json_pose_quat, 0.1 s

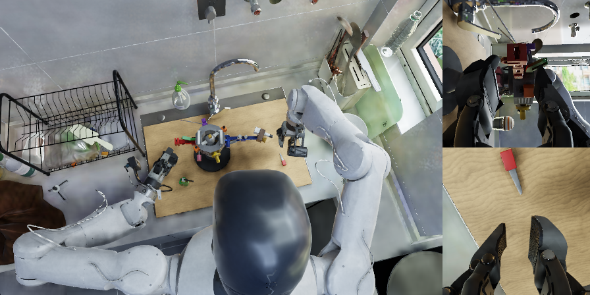R 466 -186 80, -27 10 -96, 7 99 9, 24. L 391 247 184, 89 -45 1, -1 0 100, 33. Camera 50 48 1243, 32 1 -95, 1 -100 -1
{"right": {"position": [0.466, -0.186, 0.080], "rotation": [0.136, -0.027, -0.989, -0.048], "gripper": 0.024}, "left": {"position": [0.391, 0.247, 0.184], "rotation": [0.603, 0.600, 0.369, 0.375], "gripper": 0.033}}

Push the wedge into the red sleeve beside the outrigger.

{"right": {"position": [0.457, -0.180, 0.078], "rotation": [0.166, 0.071, -0.984, -0.014], "gripper": 0.025}}
